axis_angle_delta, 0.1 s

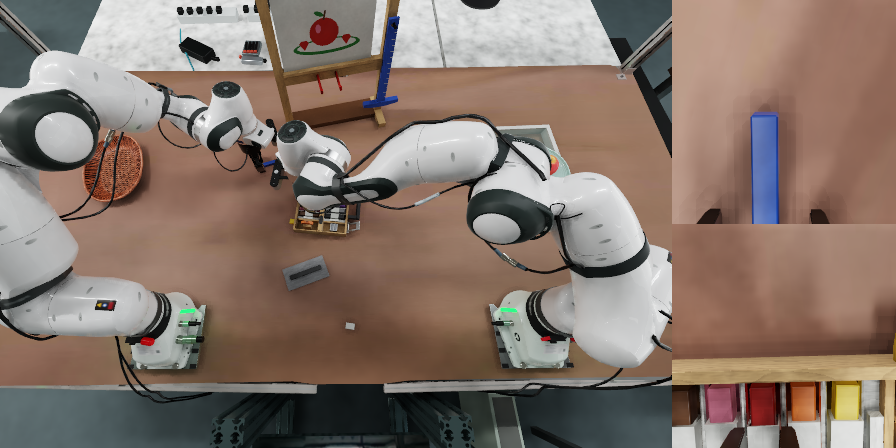R 376 119 39, 0 -1 -100, 99 -10 0, 19. L 531 306 14, 0 0 -100, -94 -33 0, 47. Camera -58 18 928, 36 1 -93, 0 -100 -1

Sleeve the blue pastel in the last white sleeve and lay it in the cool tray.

right position: 0.0 0.0 0.0; gripper: 2.0
left position: -0.1 0.0 0.1; rotation: 0.26 0.85 -0.46 0.2; gripper: 4.6
